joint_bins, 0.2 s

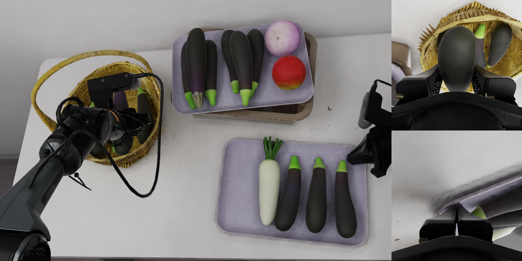R joints -4 121 -59 52 51 -111, 322 -185 18, -5 61 -79, -90 31 30, 0. L joints -2 92 -53 9 30 -21, 364 291 141, 44 9 -89, -17 99 1, 39. Camera 0 3 863, 42 16 -89, 3 -99 -17

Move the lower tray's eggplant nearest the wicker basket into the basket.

128 128 128 128 128 128 0 137 152 123 123 108 135 60
